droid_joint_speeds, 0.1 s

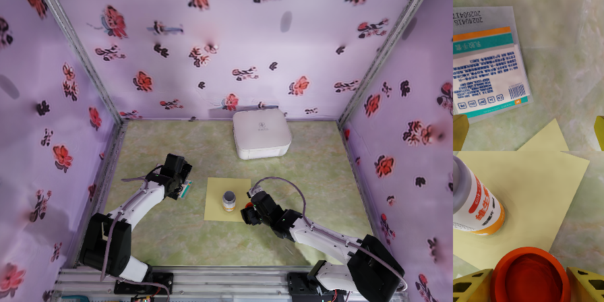R joints 45 77 38 -13 8 19, 254 -86 68, 51 33 -79, 42 -90 -10, 53. L joints -17 90 58 -27 -6 -81, 373 204 86, 51 -5 -86, 77 -41 49, 92. Camera -83 17 985, 55 0 -83, 0 -100 0

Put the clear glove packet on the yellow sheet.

[0.01, 0.10, -0.06, 0.14, -0.01, -0.02, 0.59, 0.05, 0.13, 0.11, -0.14, -0.03, -0.07, 0.00]
